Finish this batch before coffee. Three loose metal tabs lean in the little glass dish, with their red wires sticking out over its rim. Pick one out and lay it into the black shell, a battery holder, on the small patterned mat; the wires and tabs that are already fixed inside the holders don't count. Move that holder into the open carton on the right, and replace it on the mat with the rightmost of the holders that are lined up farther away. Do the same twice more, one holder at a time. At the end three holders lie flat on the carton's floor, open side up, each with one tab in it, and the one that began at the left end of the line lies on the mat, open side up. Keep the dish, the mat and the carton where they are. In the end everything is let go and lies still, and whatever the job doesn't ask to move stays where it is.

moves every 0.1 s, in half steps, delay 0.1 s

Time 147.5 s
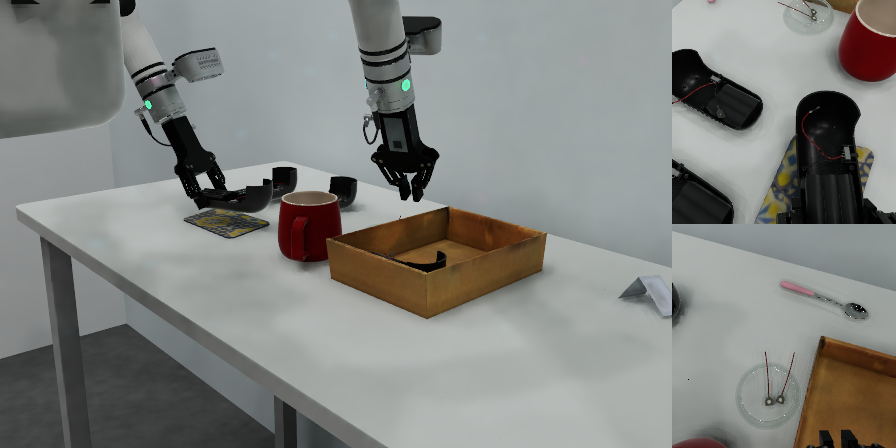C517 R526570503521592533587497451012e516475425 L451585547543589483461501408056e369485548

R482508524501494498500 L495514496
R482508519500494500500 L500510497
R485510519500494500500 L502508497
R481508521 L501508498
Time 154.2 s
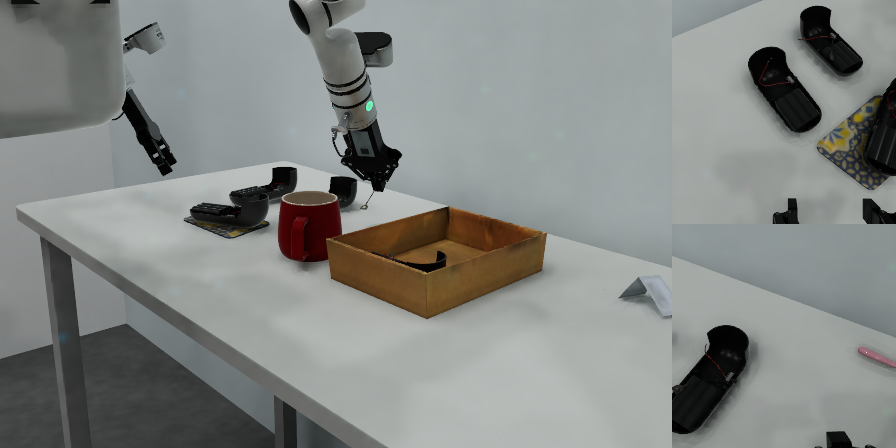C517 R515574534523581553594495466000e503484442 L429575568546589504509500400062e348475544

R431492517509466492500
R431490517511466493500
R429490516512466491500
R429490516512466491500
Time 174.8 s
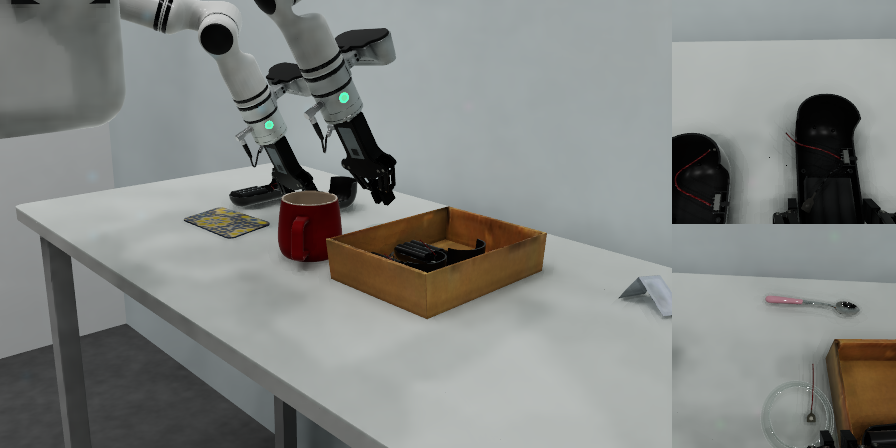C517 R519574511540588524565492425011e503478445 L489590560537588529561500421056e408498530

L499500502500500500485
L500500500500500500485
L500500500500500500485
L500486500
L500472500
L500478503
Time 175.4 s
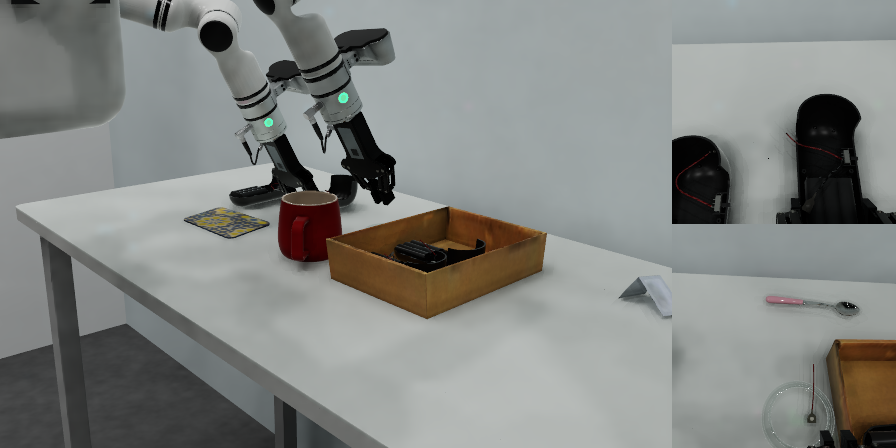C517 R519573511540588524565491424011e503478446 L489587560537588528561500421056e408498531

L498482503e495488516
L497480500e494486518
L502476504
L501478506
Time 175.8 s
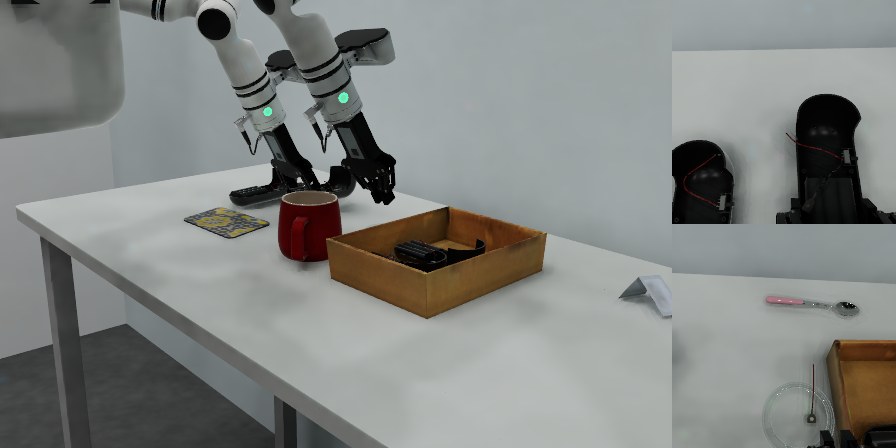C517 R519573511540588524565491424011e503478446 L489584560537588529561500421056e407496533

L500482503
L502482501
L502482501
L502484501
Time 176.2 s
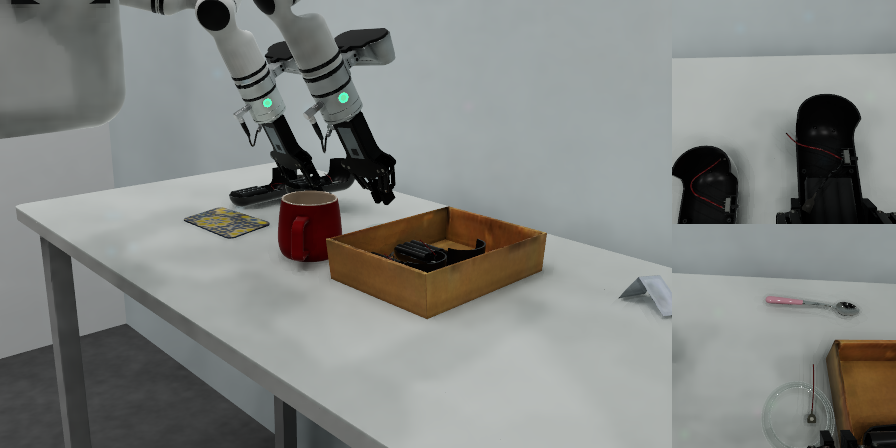C517 R519573511540588524565491424011e503478446 L488581560537588529561500421056e406495535

L502490501
L502494501
hold
L502496501
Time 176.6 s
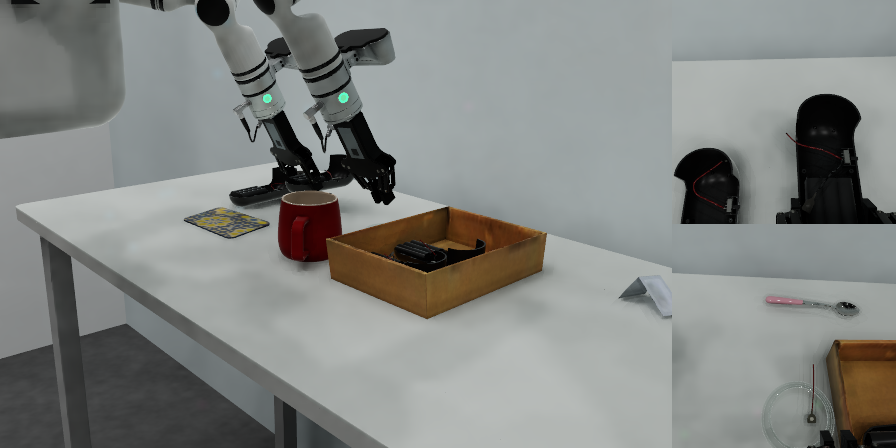C517 R519573511540588524565491424011e503478446 L488580560537588529561500421056e405495536

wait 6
L482502494500514500490
L463502486500530500490
L441508487500534500490
L436506491500534500490
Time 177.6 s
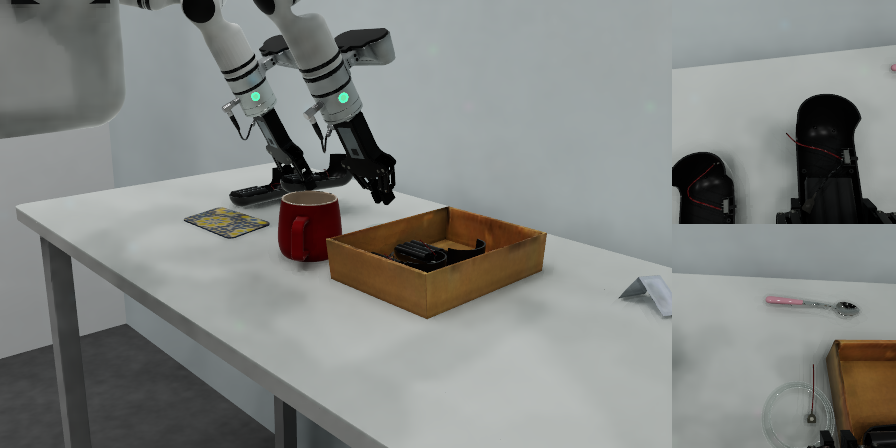C517 R519573511540588524565491424011e503478446 L484579557542588522546500411056e397494539

L437506489499536502490
L439506491499536502490
L439506491500534500490e429488516
L439506488500534500490e433488511
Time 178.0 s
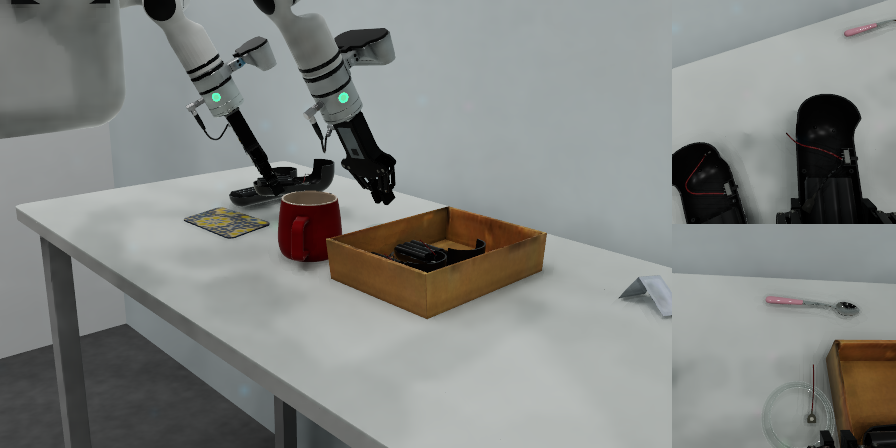C517 R519573511540588524565491424011e503478446 L473580553546588509519501402056e383492544

L438506485499534502490
L440504486499534502490
L440504489500534500490
L441506487498534499490
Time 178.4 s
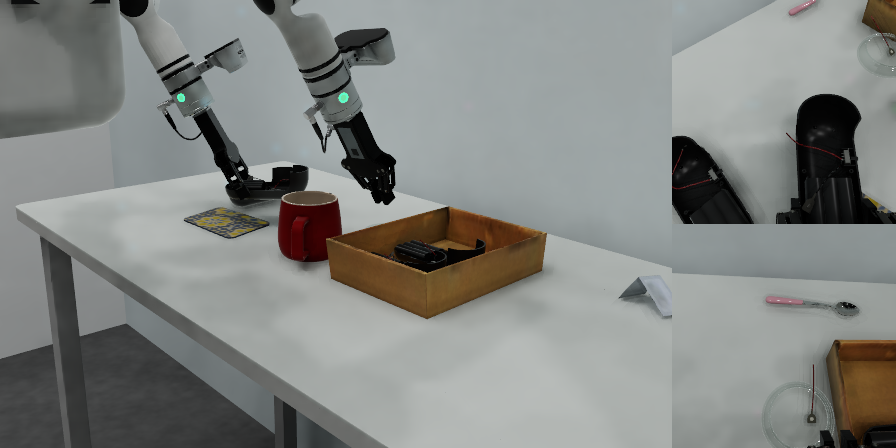C517 R519573511540588524565491424011e503478446 L462580550547588497491501400056e373488547

L444512487497530500490
L453516492499524502490
L465516493499520502490
L474520495499514502490
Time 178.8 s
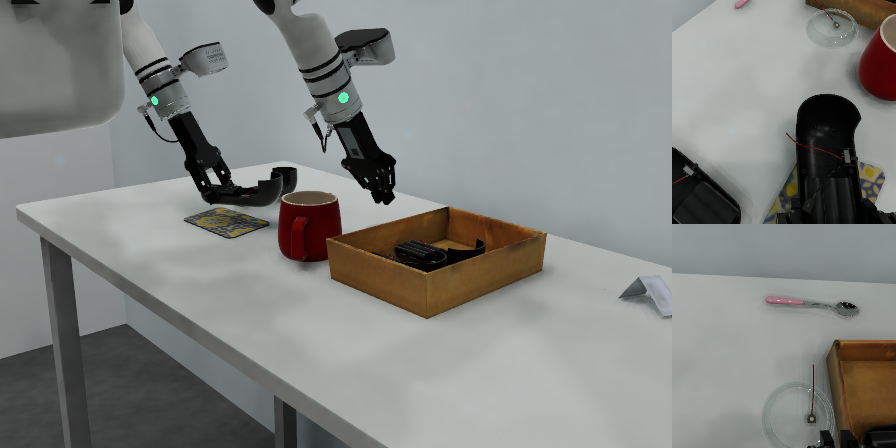C517 R519573511540588524565491424011e503478446 L453582547545588486469501405056e368486547

L482522497499510502490
L489522494499508502490
L492518494497506500490
L496510495
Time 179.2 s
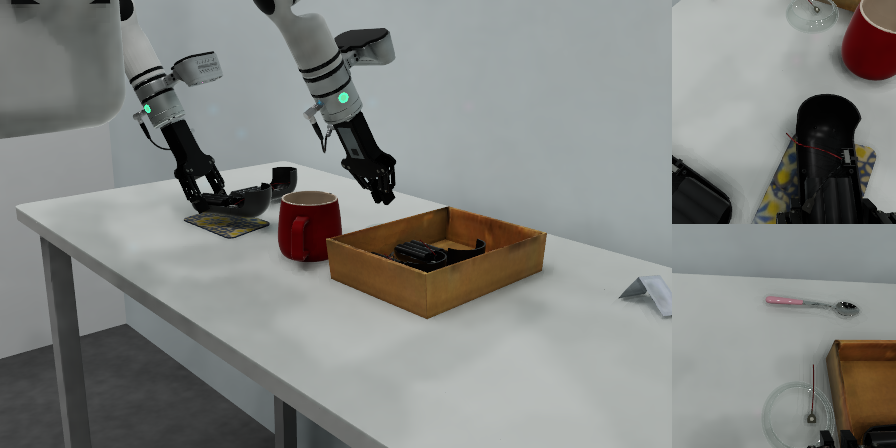C517 R519573511540588524565491424011e503478446 L451586547544588483463501407056e368487547

L498512496
L498516496
L498518496
L500514497
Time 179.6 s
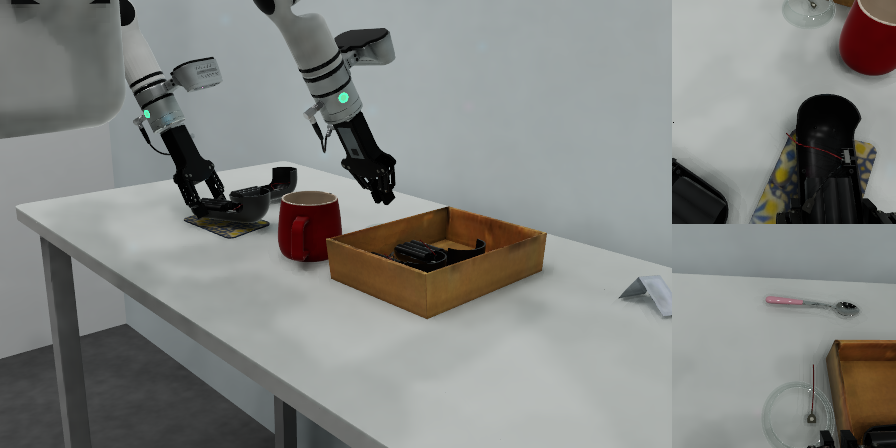C517 R519573511540588524565491424011e503478446 L450588547544588483463500407056e369489546

L500508497500500500514
L500504497500500500507
L498502496500500500506
L497504498
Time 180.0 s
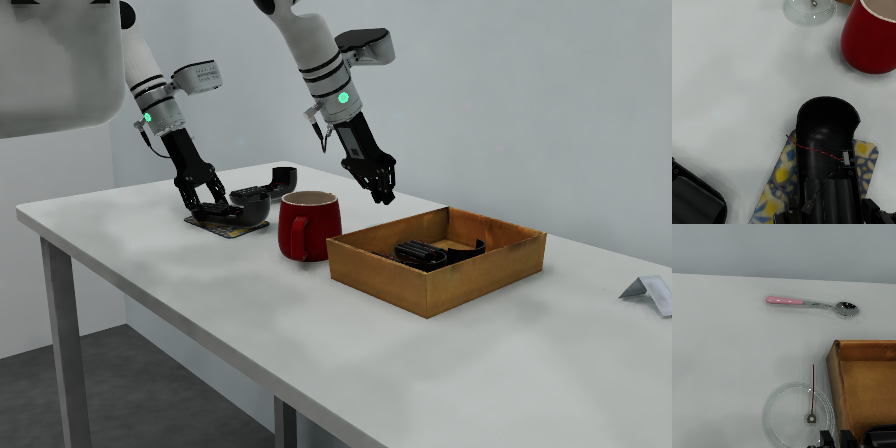C517 R519573511540588524565491424011e503478446 L451588546544588483463500407062e369489546

L496504499
L497504500
hold
hold
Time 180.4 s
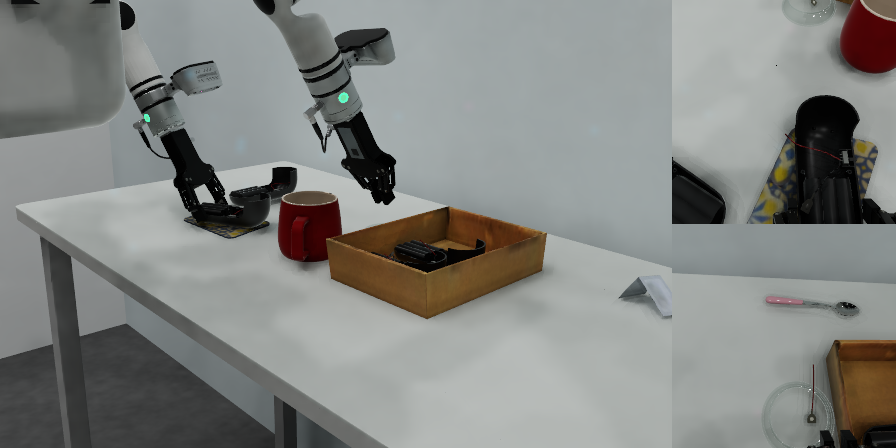C517 R519573511540588524565491424011e503479446 L450589546544588483463500407062e368489546

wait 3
R518506516505500494500 L489480504
R534514534509500489500 L478458508
R541522545511498489500 L466450524500488500500
R539524551511498489500 L460452535500476500500
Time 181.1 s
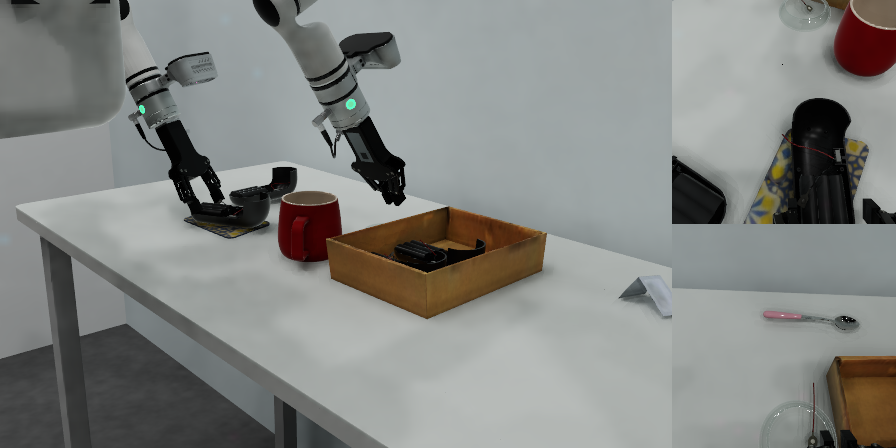C517 R525575517546584529564491424011e500481447 L448583547545588483466499406062e364486546

R527518534509498492500 L467468530502482501500
R518520529508498493500 L467478540502480501500
R526526528508498493500 L461480551502472501500
R517520518504498495500 L467488540503480500500
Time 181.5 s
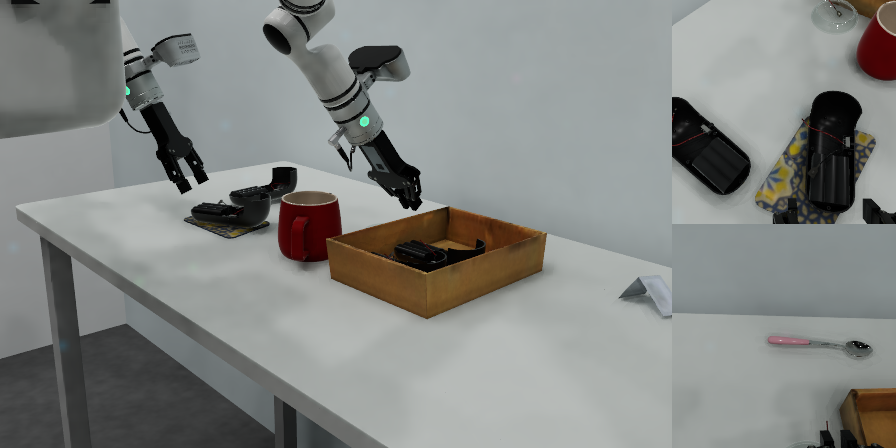C517 R533580523551579534564492423011e494485450 L441577554546588491483499402062e356480546

R505518514 L467492540503480500500
R509520515 L462490549500472500500
R507516508 L469492540502482501500
R499512507 L468490538502480501500
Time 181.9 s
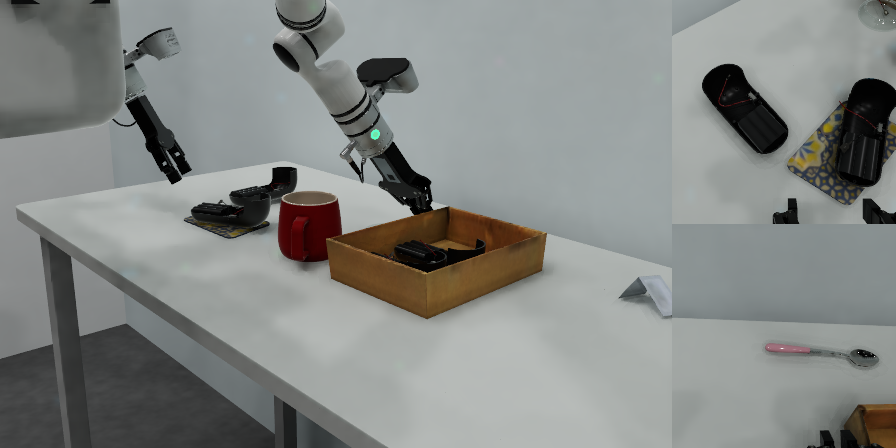C517 R535583525551579534564492424011e489488452 L434576562547588498497500400062e350477545

R501512508 L462486549500472500500
R502508507 L469492540502482501500
R495506504500500500490 L488498516500494500500e491504493
R496502502500500500490 L500498503e496506495
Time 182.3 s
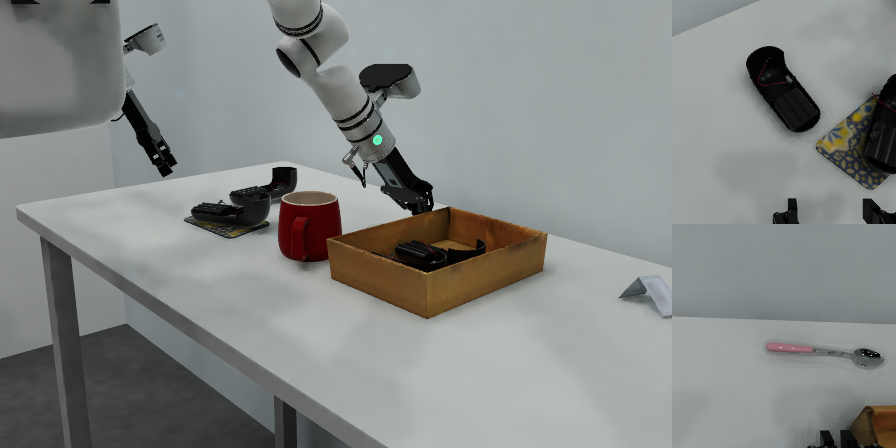C517 R536584526551579534564492424004e485489453 L429575568547588504508500400062e347476544

hold
hold
hold
hold
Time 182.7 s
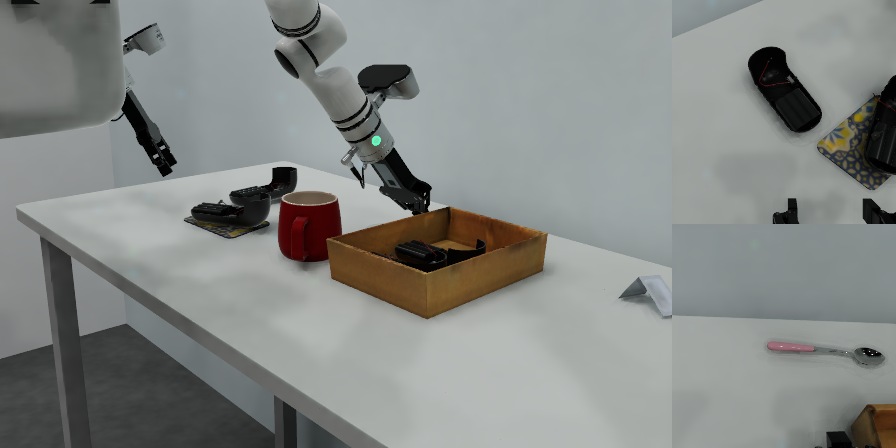C517 R535585526551579534564492424000e485489453 L429575568547588504509500400062e347476543

R498492499
R498486499
R508472496
R511464496
R506458499
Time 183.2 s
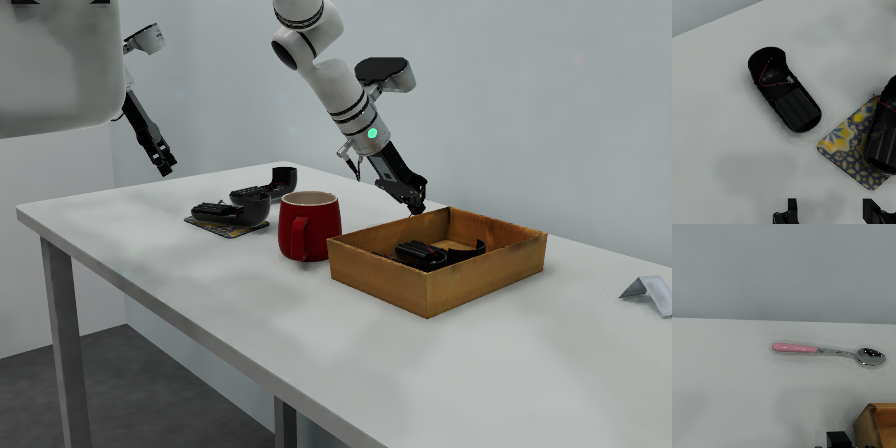C517 R533580527550579535565493424000e490486452 L429575568547588504509500400062e347476543

R501458498
R500460500
R506476499
R499486502
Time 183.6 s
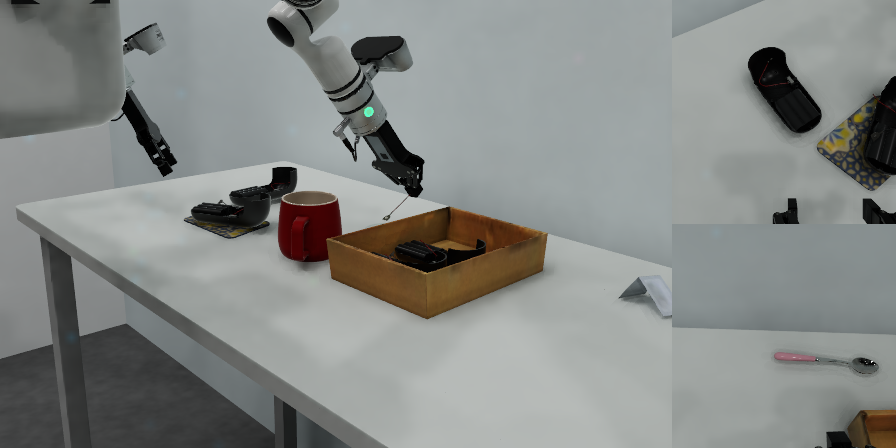C517 R533574527551579535565492424000e494483451 L429575568547588504509500400062e347476543

R490492503
R486492505
R488492503
R485494503
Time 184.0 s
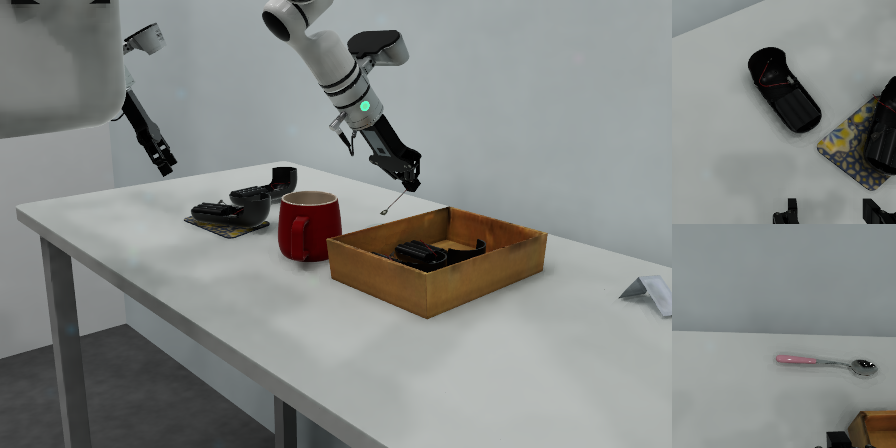C517 R530573527551579534564492424000e494482452 L429575568547588504509500400062e347476543

R486494505
R486494505
R490496503
R496500499
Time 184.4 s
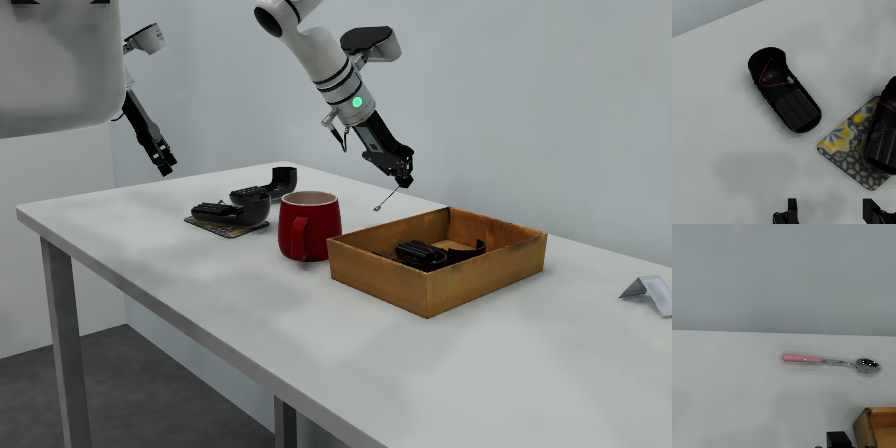C517 R528572528551579535564492424000e494481453 L429575568547588504509500400062e347476543

hold
hold
hold
R481498508501486496500
R459496517502472494500
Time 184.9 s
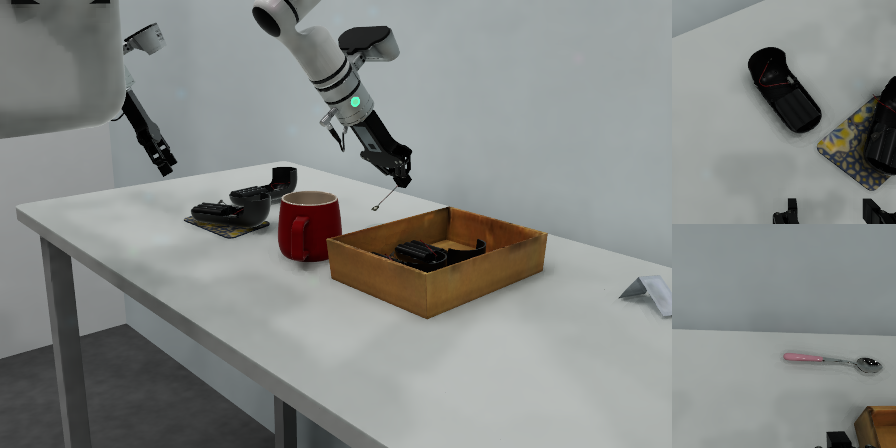C517 R526572529551578537567491426000e495481452 L429575568547588504509500400062e347476543

R450496522503464492500
R456492521503464490500
R453494522503464490500
R452494523503464492500
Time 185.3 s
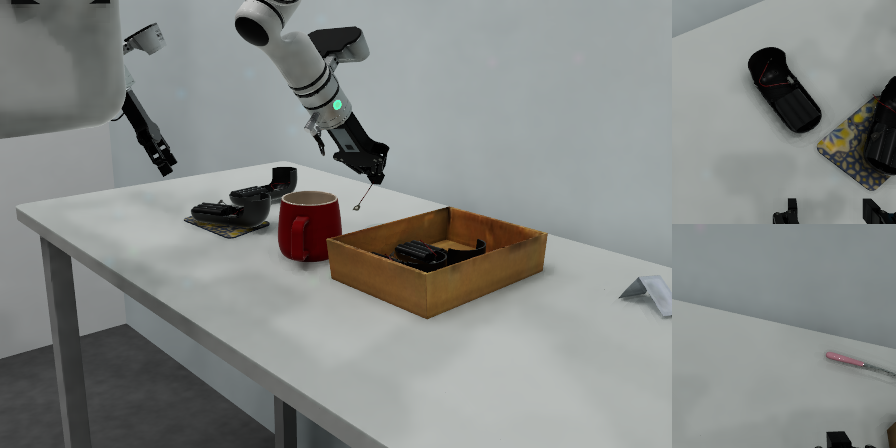C517 R515571533544574551583488446000e498482449 L429575568547588504509500400062e347476543

R452494523503464492500e513518477
R452492523503464492500e511522476
R451498518503466492500
R448498518503464492500
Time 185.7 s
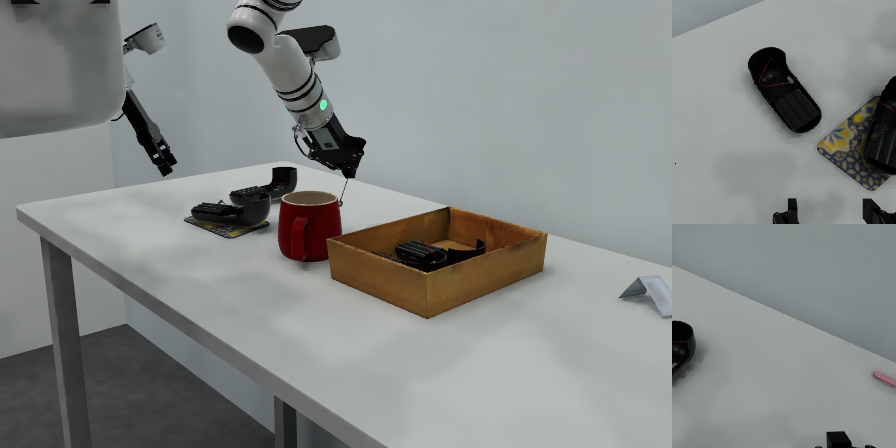C517 R504570538533571562594484469000e500484446 L429575568547588504509500400062e347476543

R451494518503464490500
R449492516503464490500e506512482
R446494514502464491500e506516479
R447498510502466494500
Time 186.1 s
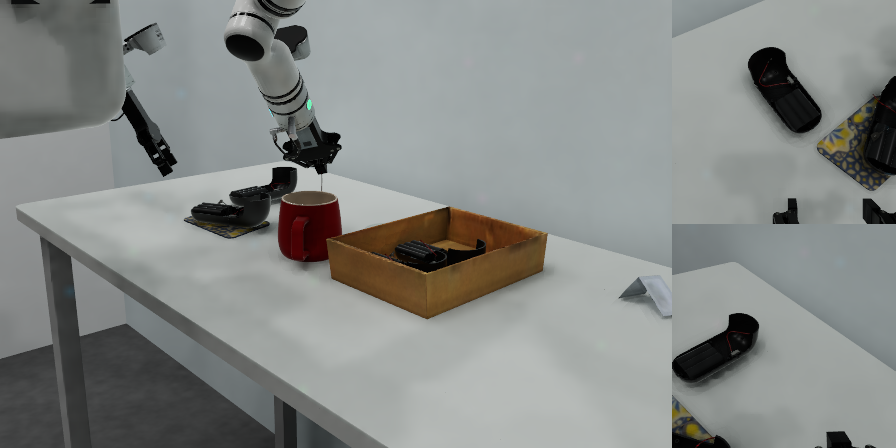C517 R493569541520568570597477495000e501485444 L429575568547588504509500400062e347476543

R444496510502464494500
R449494511503464492500
R447492512505464491500e503504492
R446494511505464491500e502506494
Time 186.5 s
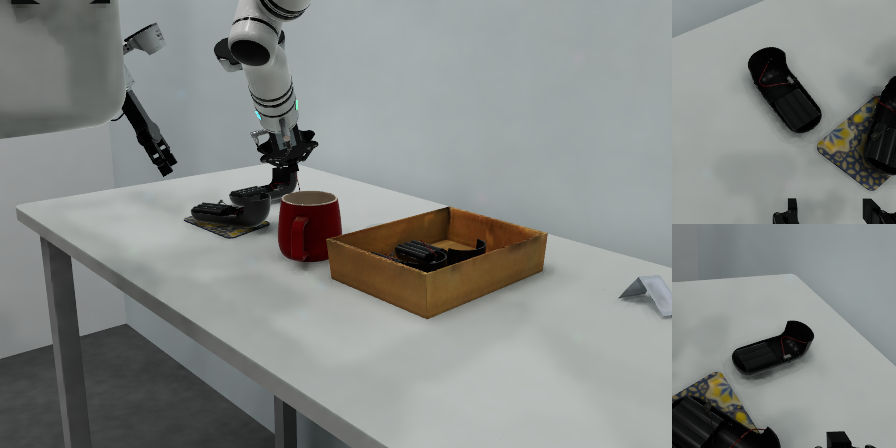C517 R481568544505566575593471520000e502485443 L429575568547588504509500400062e347476543

R447498510502466494500
R444496510502464491500
R445492513505464491500
R447492512505464491500e493488515
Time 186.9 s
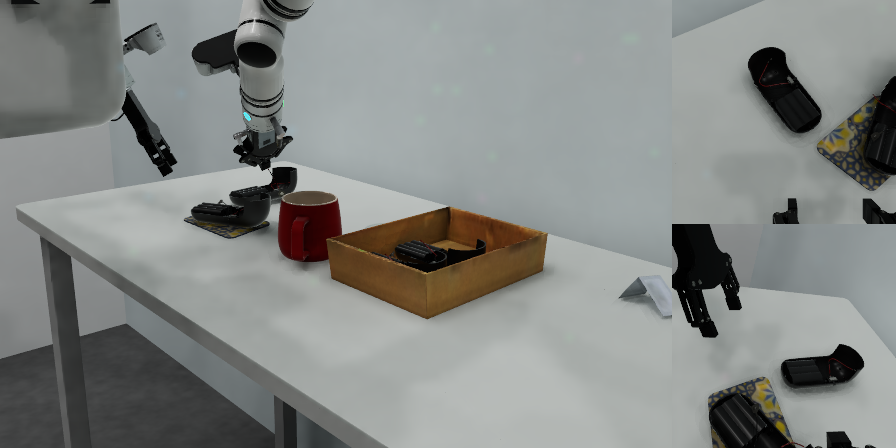C517 R469567545489565575584466542000e501483445 L429575568547588504509500400062e347476543

R446496511502464491500
R441496510502464494500
R443506511503462492500
R445518508502462491500
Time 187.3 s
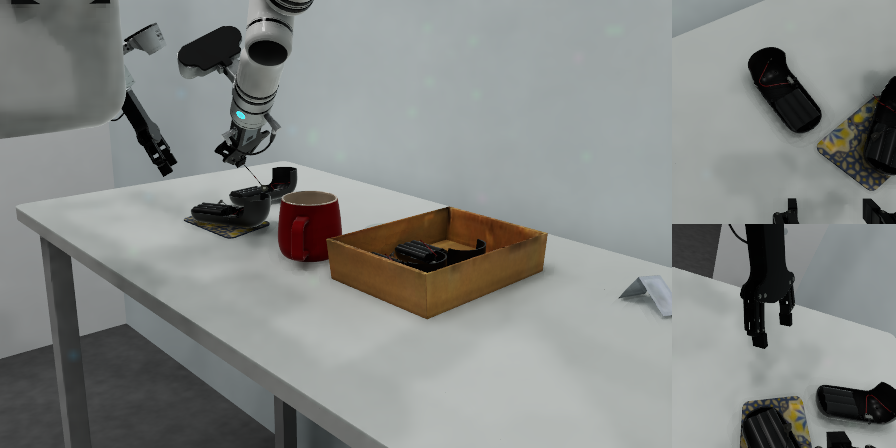C517 R459568547474565572568460561000e498481449 L429575568547588504509500400062e347476543

R458532505503470492500
R472536504504476495500
R484536498500484497500
R490528497498492499500
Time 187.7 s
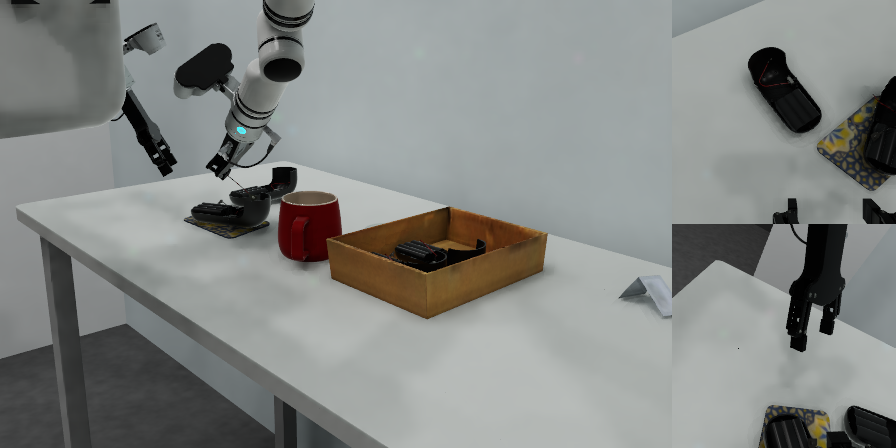C517 R454574548465565567555456571000e492484453 L429575568547588504509500400062e347476543

R493522499
R497522498
R498520496
R497512498
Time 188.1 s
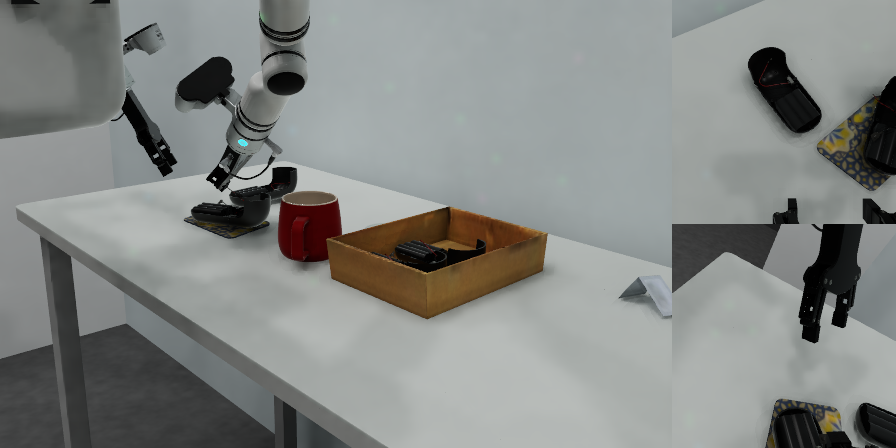C517 R453578548464565567554456572000e488488453 L429575568547588504509500400062e347476543

R498510499e491522488
R500512500e489526489
R502522494
R498516496
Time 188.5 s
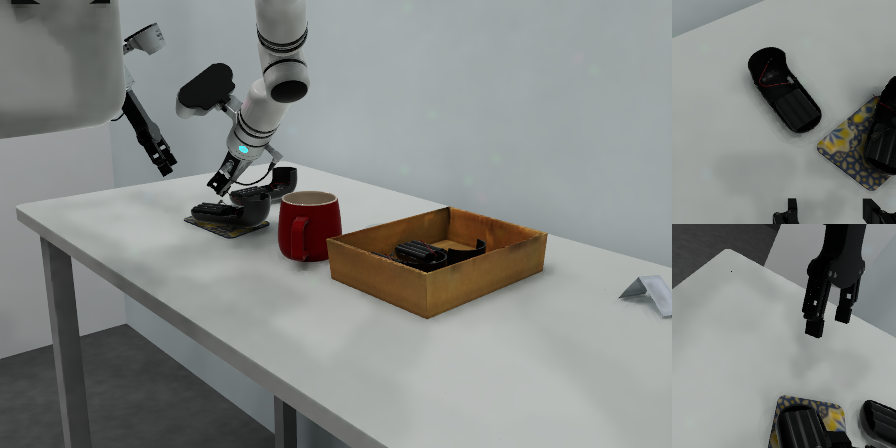C517 R454581548464565567554456572000e486491451 L429575568547588504509500400062e347476543

R497506498
hold
hold
hold
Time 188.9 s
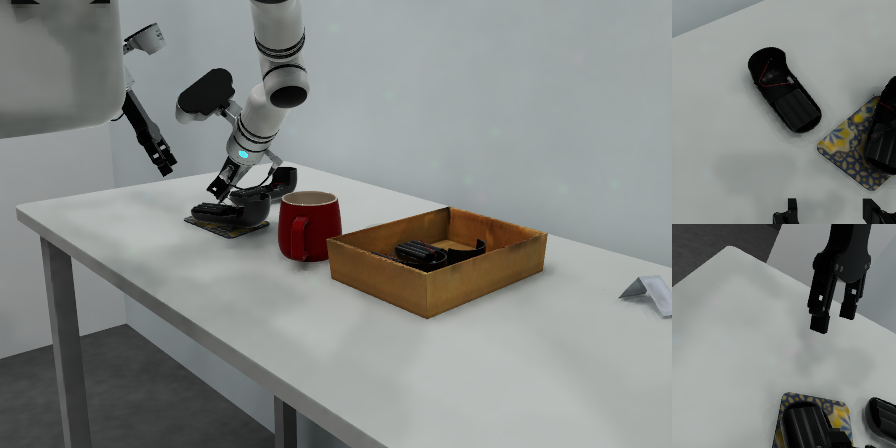C517 R454581548464565566554456572000e484492451 L429575568547588504509500400062e347476543

R500500500500500500514
R500500500500500500511
R500500500500500500509
hold
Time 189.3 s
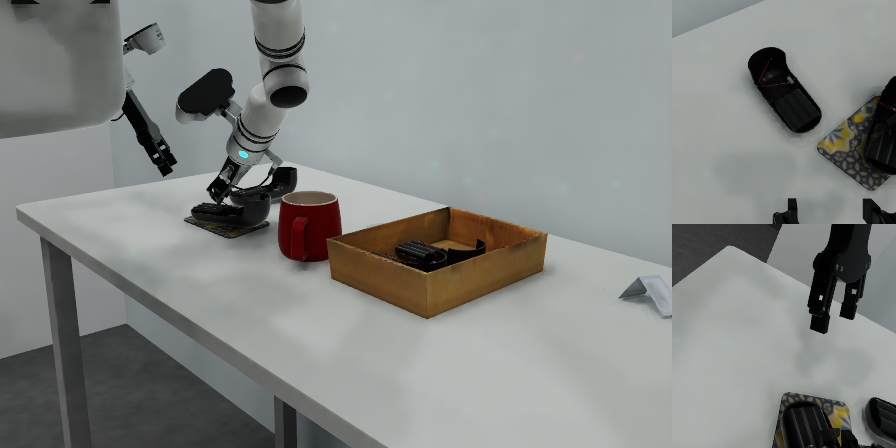C517 R454582548464565566554456572012e484492451 L429575568547588504509500400062e347476543

hold
hold
R497488500499506502500
R496474502498512503500
R505468504494522505515
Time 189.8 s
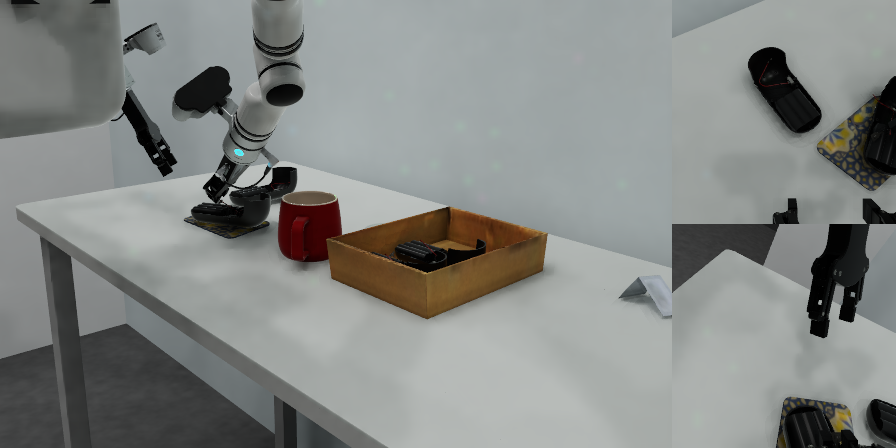C517 R451579547465566567557459571012e487490452 L429575568547588504509500400062e347476543

R516470505492532507515
R516472499492534507509
R518476493489536507500
R525480491489536507500
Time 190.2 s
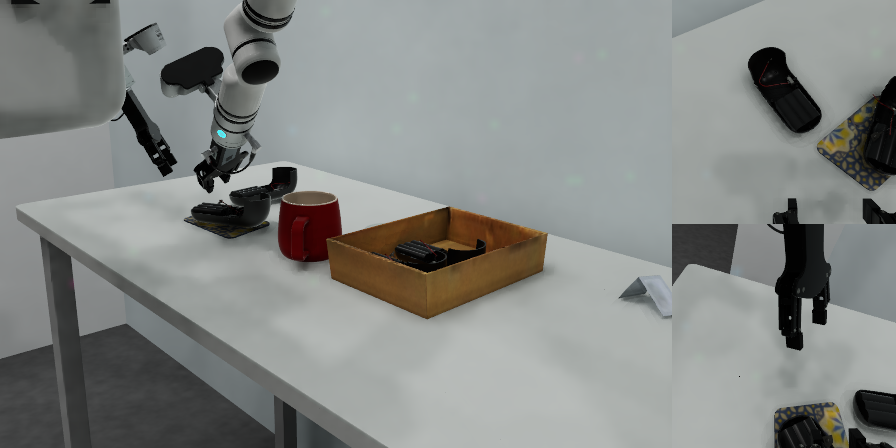C517 R453575546477569569576468557026e492482454 L429575568547588504509500400062e347476543

R526486490489536507500
R527494485489536507500
R525496484489534507500e508502493
R526498482490536510500e510512487
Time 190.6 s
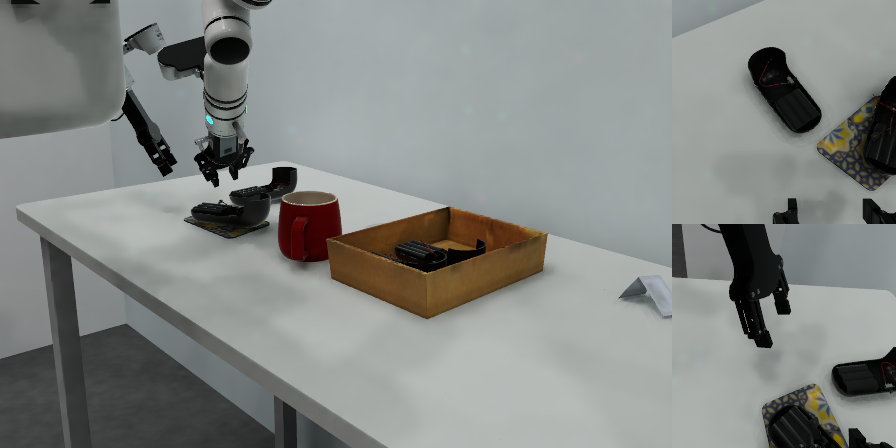C517 R457572544489572568589476539026e492477456 L429575568547588504509500400062e347476543

R528506476487540513500
R527504478488536509500
R523500480488534509500e500520490
R519500479488534509500e499526489
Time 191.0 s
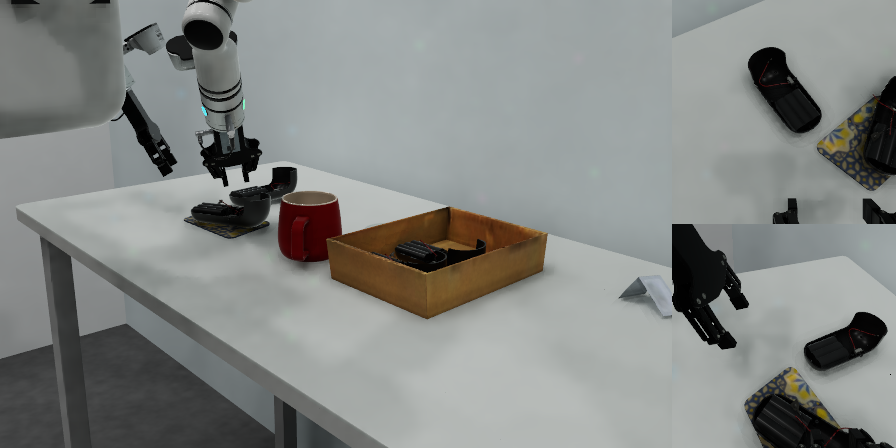C517 R462572541501577564598485516026e493479455 L429575568547588504509500400062e347476543

R519508472486538512500
R517508475487536510500
R517504478488534509500
R511502486494520505500
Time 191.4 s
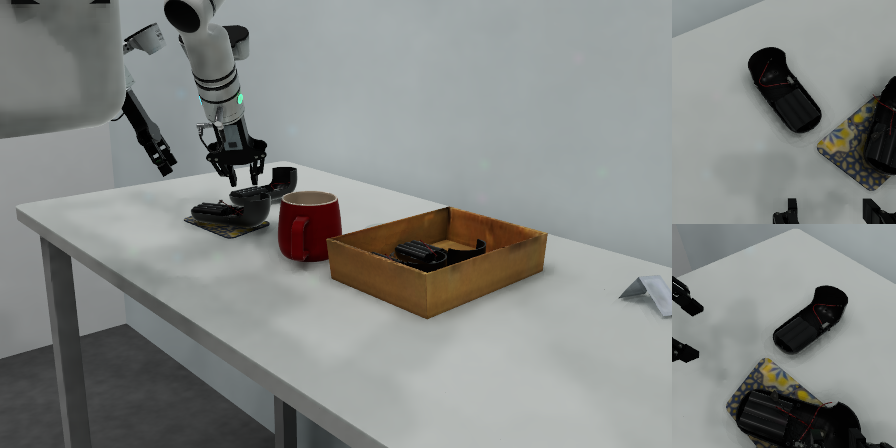C517 R466572536510583555599494490026e491481454 L429575568547588504509500400062e347476543

R511502489494518505500
R511502486492522507500
R513502487492522507500
R510502487494520505500
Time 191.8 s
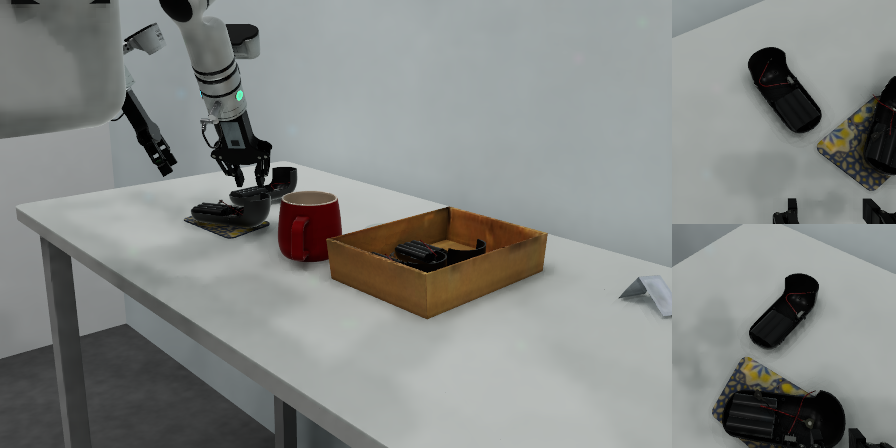C517 R468572534514585550597498477026e490481455 L429575568547588504509500400062e347476543

R511502489494520505500
R510504487492518504500
R509502489494516505500
R503502492496508502500
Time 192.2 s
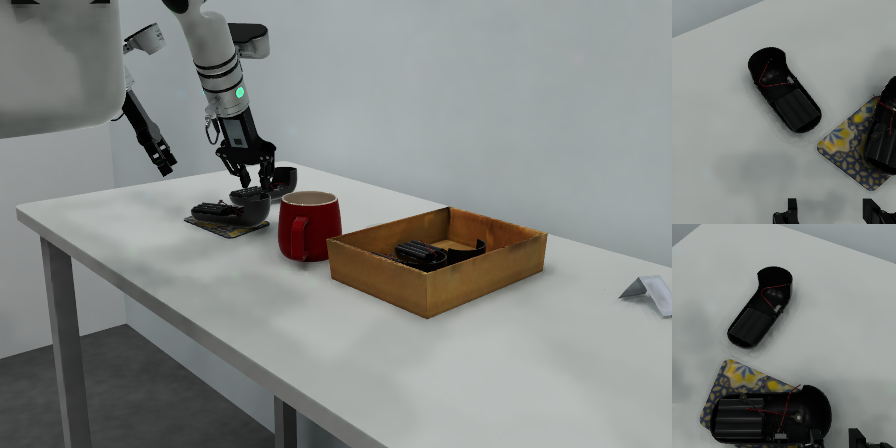C517 R471572532517588544593500464026e489481456 L429575568547588504509500400062e347476543

R501502496e497488508
Re498488506
hold
R504498501
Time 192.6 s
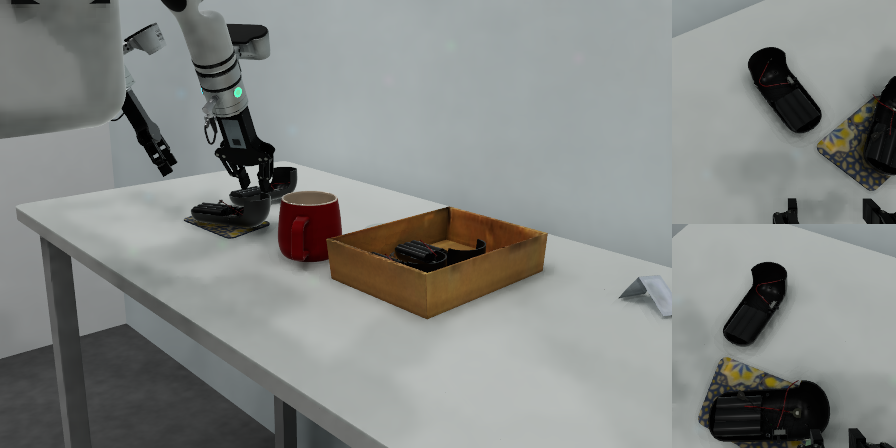C517 R470573531517588544593500464026e488480457 L429575568547588504509500400062e347476543

hold
hold
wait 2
R508512516497498500500
R512524530496494502500
